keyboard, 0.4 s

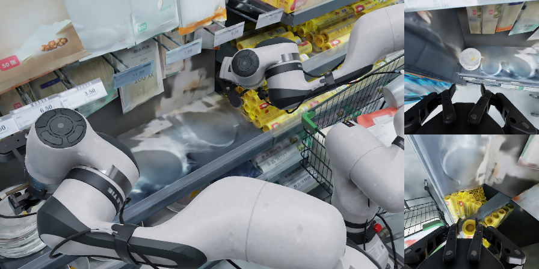R 174 788 1094, 19 68 71, -49 -56 67, 41. L -340 688 535, -40 86 31, 73 9 68, 71. Camera 1052, 0 68 73, 100 0 0

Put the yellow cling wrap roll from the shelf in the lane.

R> d28 r7 w18 i1 e2 l2 x16
